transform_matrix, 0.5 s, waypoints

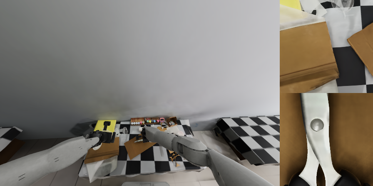R 511 -2 21, 1 -1 -100, 99 16 1, 58. L 410 305 363, 42 -2 -91, -7 -100 -1, 89. Base. Camera 156 60 1021, 77 0 -64, 0 -100 0
right matrix: -0.160 0.987 0.009 0.511 0.987 0.160 -0.008 -0.002 -0.009 0.007 -1.000 0.021; gripper: 0.058
left matrix: 0.902 -0.075 0.424 0.410 -0.073 -0.997 -0.020 0.305 0.425 -0.013 -0.905 0.363; gripper: 0.089
base: 0.000 0.000 0.000

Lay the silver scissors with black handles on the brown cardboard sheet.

right matrix: -0.161 0.987 0.007 0.511 0.987 0.161 -0.007 0.000 -0.008 0.006 -1.000 0.021; gripper: 0.024
left matrix: 0.903 -0.073 0.423 0.410 -0.072 -0.997 -0.019 0.305 0.423 -0.013 -0.906 0.363; gripper: 0.090
